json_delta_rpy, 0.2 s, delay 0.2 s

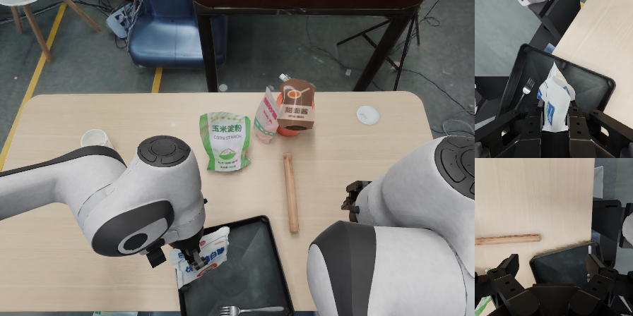R 335 -245 320, 0 -1 -100, -100 -3 0, 85. L 278 62 209, -34 -1 -94, 74 62 -28, 21. Camera 230 -49 882, 39 4 -92, 7 -100 -1

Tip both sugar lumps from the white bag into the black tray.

{"left": {"position": {"x": -15.2, "y": -6.4, "z": 3.7}, "rotation": {"roll": 0.3, "pitch": 6.5, "yaw": 4.9}, "grip": 0.24}}
